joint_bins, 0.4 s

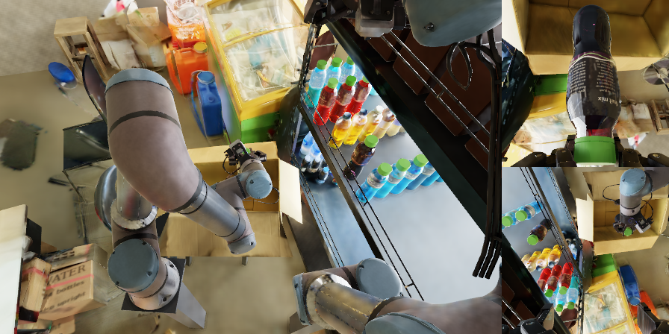R joints 103 -109 68 -77 -98 13, 334 -126 654, 50 -3 -86, 1 100 -2, 87. L joints 22 -71 140 -173 -35 -73, 481 60 84, 82 19 -55, -22 97 1, 40. Camera -173 18 932, 57 1 -82, 6 -100 3

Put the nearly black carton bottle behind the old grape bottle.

128 128 128 128 128 128 254 132 118 115 90 95 208 0
